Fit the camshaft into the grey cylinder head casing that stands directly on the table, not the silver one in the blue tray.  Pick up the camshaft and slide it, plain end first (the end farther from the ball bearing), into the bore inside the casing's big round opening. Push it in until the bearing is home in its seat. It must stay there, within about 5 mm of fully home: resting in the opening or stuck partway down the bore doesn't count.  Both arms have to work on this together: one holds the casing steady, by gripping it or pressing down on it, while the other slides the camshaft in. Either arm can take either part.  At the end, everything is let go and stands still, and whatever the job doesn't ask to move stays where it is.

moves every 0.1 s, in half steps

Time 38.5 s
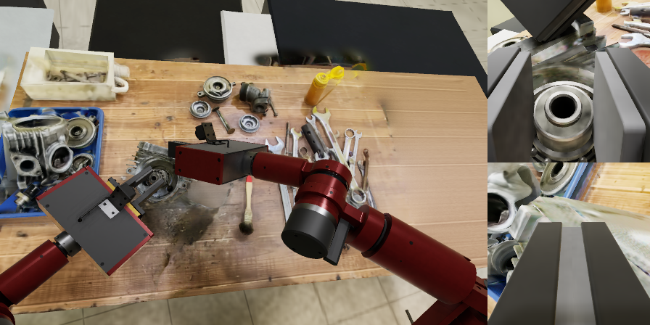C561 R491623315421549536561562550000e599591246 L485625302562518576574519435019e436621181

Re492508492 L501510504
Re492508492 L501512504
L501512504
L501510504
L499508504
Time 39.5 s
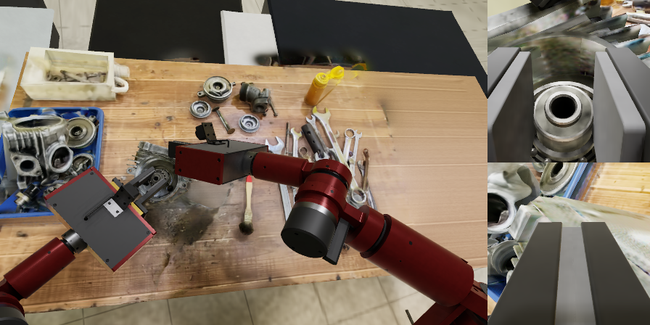C561 R491623315421549536561562550000e598592245 L486630304562518576574519435018e434620182

L500506502
L500504502
L500504502
hold
L500504500
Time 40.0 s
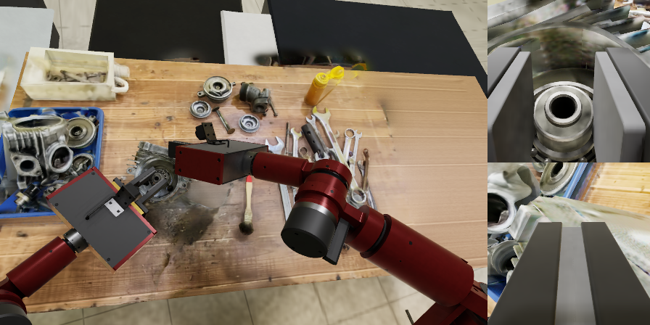C561 R491623315421549536561562550000e598592245 L486631304562518576574519435018e434620183

L500504502
L500504502
L500504502
hold
L500502502
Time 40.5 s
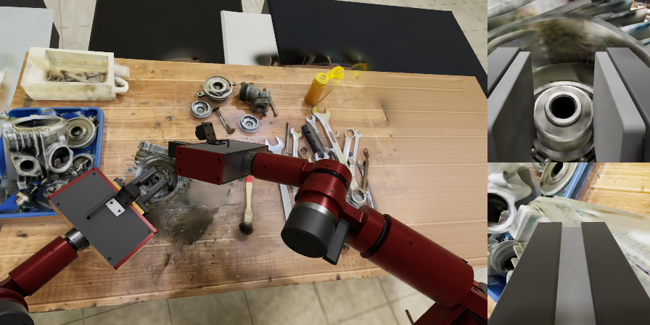C561 R491623315421549536561562550000e598592245 L486632305562518576574519435018e433620183

Re494506493 L500502502
Re492506493 L500500502
L500500502
hold
L500500500500500500514
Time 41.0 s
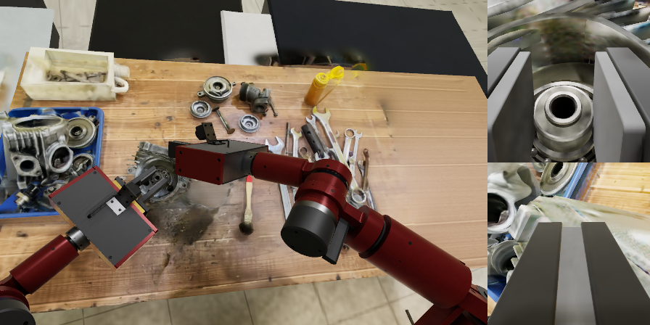C561 R491623315421549536561562550000e598593245 L486632305562518576574519435023e433620184

L500500500500500500507
hold
hold
hold
hold
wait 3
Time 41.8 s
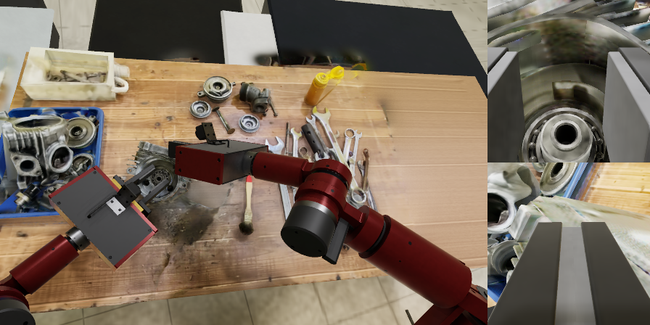C561 R491623315421549536561562550000e598593245 L486632305562518576574520435026e433620184

L500500500500500500475
L500500500500500500475
L500500500500500500492
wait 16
L502502500
L502504502
